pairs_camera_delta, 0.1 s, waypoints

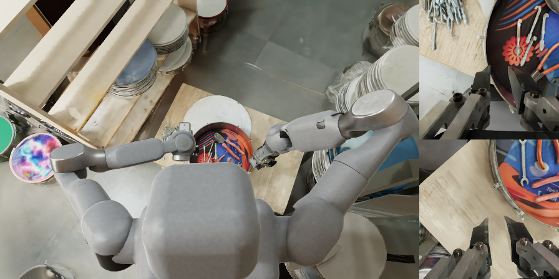R 223 108 1266, -6 38 92, -59 -76 27, 20. L -85 57 1287, 3 13 99, 100 1 -3, 21. Camera 1415, -2 -33 -95

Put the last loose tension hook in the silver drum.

done
